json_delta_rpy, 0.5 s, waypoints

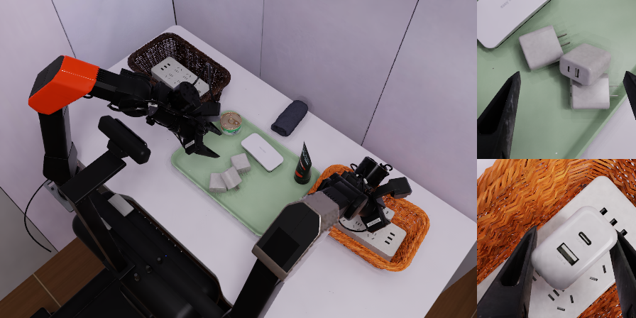R 445 -417 101, 53 -43 -73, -61 -79 3, 47. L 291 5 157, 46 -55 -70, -76 -65 0, 70. Camera -163 -492 1115, 40 37 -84, 68 -74 0

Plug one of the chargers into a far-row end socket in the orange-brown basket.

{"right": {"position": {"x": -0.5, "y": -4.5, "z": -12.9}, "rotation": {"roll": 0.3, "pitch": 0.4, "yaw": 0.0}, "grip": 0.02}, "left": {"position": {"x": 0.0, "y": -0.1, "z": 0.1}, "grip": 0.75}}
